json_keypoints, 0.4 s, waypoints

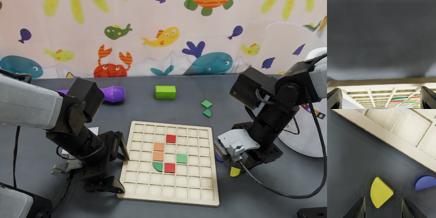R 149 -119 28, -11 24 -96, 93 36 -1, 35. L 145 159 21, -3 -53 -85, 99 -12 4, 80. Camera -151 123 521, 70 -11 -70, -9 -99 6
{"right": {"points": [161.8, -148.3, 143.9, 122.8, -129.0, 28.7, 174.2, -108.9, 27.9]}, "left": {"points": [148.4, 222.8, 122.7, 194.1, 153.3, 22.8, 95.3, 165.0, 19.1]}}

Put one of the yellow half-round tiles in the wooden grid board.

{"right": {"points": [159.2, -145.9, 133.3, 121.1, -127.2, 17.8, 171.9, -106.2, 17.5]}, "left": {"points": [137.8, 230.0, 108.9, 181.4, 170.3, 1.8, 82.0, 184.4, 0.6]}}
